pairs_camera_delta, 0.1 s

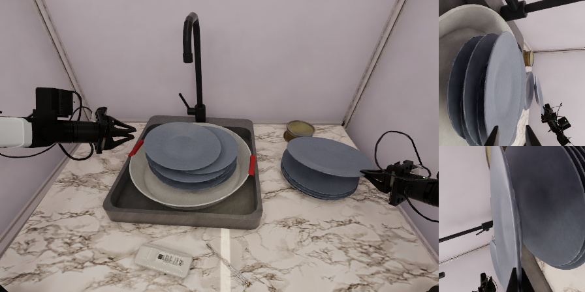R 398 73 593, -48 -20 85, 8 96 27, 3. L -257 -37 632, 76 -2 65, 42 -75 -51, 24. Camera 563, 2 -77 -64

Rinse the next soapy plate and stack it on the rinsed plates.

R: position x=+4 y=+26 z=+38 rotation rx=+6.8 ry=+1.3 rz=-2.8 grip=-3 | L: position x=+0 y=+27 z=+9 rotation rx=-6.6 ry=-1.1 rz=+0.5 grip=+1
